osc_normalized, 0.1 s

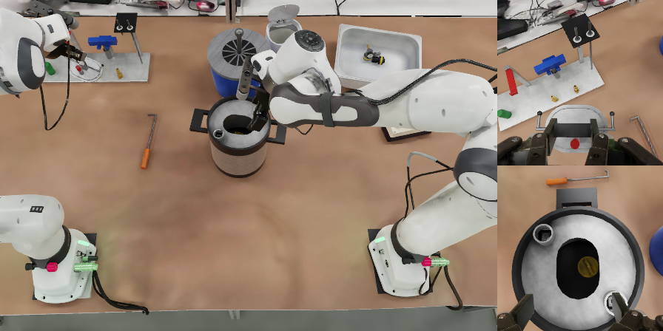R 335 -63 263, 5 34 -94, 99 -17 0, 87. L 516 458 327, 50 -14 -85, -40 -91 -9, 41. Camera -288 -23 1250, 42 -2 -91, -2 -100 2

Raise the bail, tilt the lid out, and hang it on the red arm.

[-0.002, 0.002, -0.002, 0.000, 0.000, 0.000, -1.00, 0.089, 0.107, -0.095, -0.013, 0.016, 0.081, 0.98]
